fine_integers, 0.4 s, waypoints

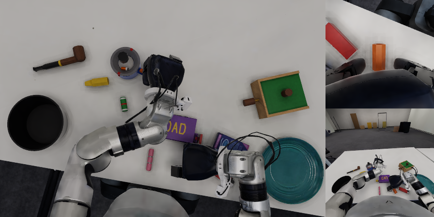R 170 -80 28, -20 -8 -98, -41 91 0, 44, tips -21 54 120, -23 113 120, -53 46 56. L 381 55 56, 6 22 -97, 97 -26 0, 35, tips 9 63 124, 15 114 123, 51 52 62. Camera 234 20 751, 10 2 -99, 22 -98 0
16996,-7992,2821,6099,-28641,600,4447,-2074,5434,11997,-2250,11348,12009,-5267,4643,5571,38134,5476,5601,-23730,-18256,-2738,3533,857,6316,12388,1457,11419,12299,5073,5195,6167

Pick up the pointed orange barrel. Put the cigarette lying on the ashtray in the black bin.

16801,-8097,1148,6119,-28627,711,4139,-2081,5372,12001,-2264,11402,12012,-5267,4643,5571,37946,5597,3781,-23705,-18255,-2529,3204,868,6277,12395,1465,11454,12304,5073,5195,6167
